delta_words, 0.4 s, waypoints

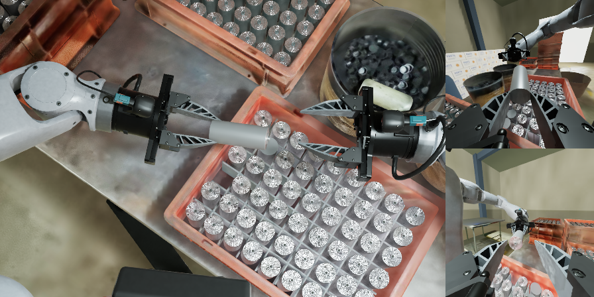R 126 696 245, -99 2 11, 11 0 99, 48. L -15 743 255, 97 16 -16, -17 7 -98, 32. Camera 999, 0 96 29, 100 0 0

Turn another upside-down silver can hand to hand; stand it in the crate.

R right 0 close 1 L left 8 up 3 away 7 tipnear 5 ccw 3 tipright 6 close 12
